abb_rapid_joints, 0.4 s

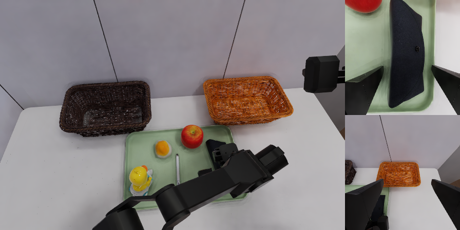R joints -1 70 73 -44 -1 0, 354 -332 365, 76 0 -64, -1 -100 0, 85. L joints -67 155 130 -50 -21 -70, 278 -169 32, 42 -9 -90, 8 -99 13, 86. Camera 54 25 667, 59 -6 -80, -11 -99 0
T_ROB_R: MoveAbsJ [-0.8,69.8,73.4,-43.6,-0.6,-0.1], vmax, fine, tool0;
T_ROB_R: g_MoveTo 85.1;
T_ROB_L: MoveAbsJ [-66.8,154.9,130.2,-50.2,-20.6,-70.1], vmax, fine, tool0;
T_ROB_L: g_MoveTo 86.0;

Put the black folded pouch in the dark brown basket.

T_ROB_L: MoveAbsJ [-66.6,155.3,129.8,-49.0,-20.4,-69.9], vmax, fine, tool0;
T_ROB_L: g_MoveTo 79.8;
